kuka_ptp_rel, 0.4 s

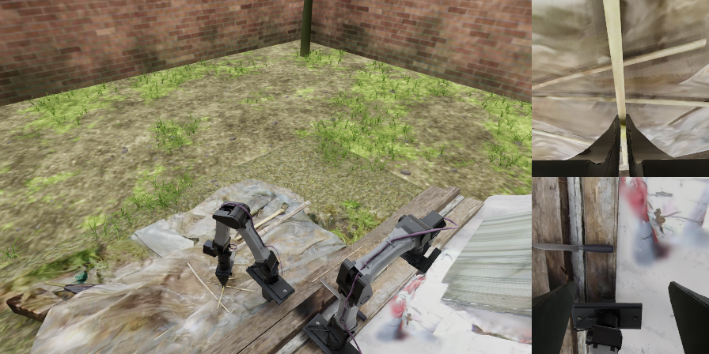R joints -12 86 110 -87 -5 -10, 275 -229 413, 45 0 -89, 0 -100 0, 87. L joints 113 119 40 -14 -7 71, -138 369 -7, -8 -9 -99, 67 -74 1, 5. Camera -523 -376 1310, 52 59 -62, 75 -66 0

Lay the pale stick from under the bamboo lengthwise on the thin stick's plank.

L: PTP_REL {A1 -0.68, A2 -11.81, A3 5.38, A4 -11.97, A5 0.07, A6 -0.67}
L: GRIP(0.0)
